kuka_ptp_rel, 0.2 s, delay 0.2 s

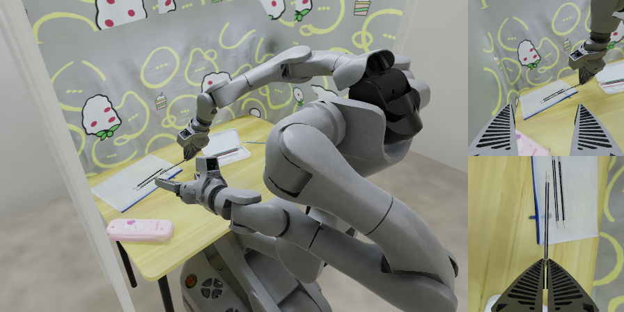R joints 5 -9 -107 -80 31 -55 30, 640 60 54, 43 10 -90, 88 16 44, 4. L joints 154 -18 -3 -168 27 19 -28, 370 254 204, 94 -2 -34, -12 -95 -28, 119. Camera -276 568 765, 63 -53 -56, -64 -77 0

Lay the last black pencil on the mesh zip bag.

R: PTP_REL {A1 -1.77, A2 2.29, A3 -0.25, A4 3.54, A5 -0.98, A6 1.62, A7 -1.01}
R: GRIP(0.5)
L: GRIP(119.2)
